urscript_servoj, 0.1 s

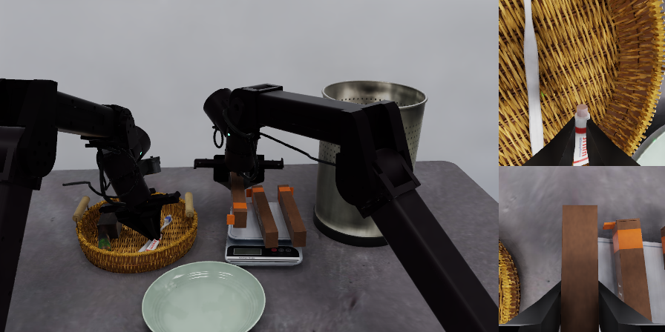R joints 36 141 136 -56 15 30, 502 2 112, 50 7 -86, 4 -100 -6, 24. L joints -12 126 101 -61 17 6, 420 164 48, -1 -32 -95, -31 -90 30, 8. Camera -327 3 545, 91 -3 -42, -3 -100 0
servoj([0.6300, 2.4643, 2.3778, -0.9839, 0.2587, 0.5310]) # right
rq_move(186) # right
servoj([-0.2046, 2.1914, 1.7696, -1.0600, 0.3017, 0.1018]) # left
rq_move(231) # left

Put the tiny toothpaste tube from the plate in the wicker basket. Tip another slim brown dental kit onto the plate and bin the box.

servoj([0.6296, 2.3151, 2.1255, -0.8277, 0.2680, 0.6365]) # right
rq_move(202) # right
servoj([-0.2053, 2.2151, 1.7272, -0.9926, 0.2973, 0.1147]) # left
rq_move(255) # left
